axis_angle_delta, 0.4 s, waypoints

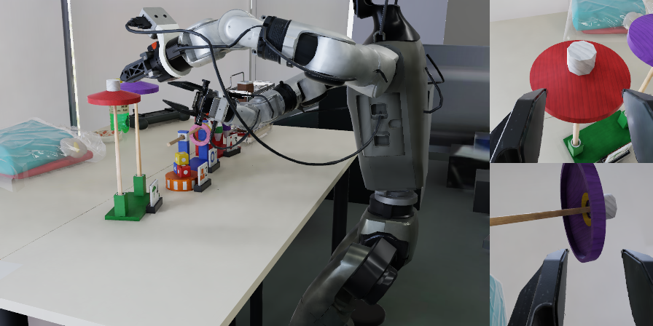R 396 135 211, 67 66 33, -24 -23 94, 32. L 364 316 271, 90 -24 -37, -26 -97 0, 45. Camera -159 1178 400, 34 -90 -27, -93 -35 0

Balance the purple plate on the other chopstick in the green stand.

right position: -1.3 -0.8 -0.3; rotation: -0.16 -0.96 0.22 0.9; gripper: 3.2
left position: 0.0 0.0 0.0; gripper: 4.6
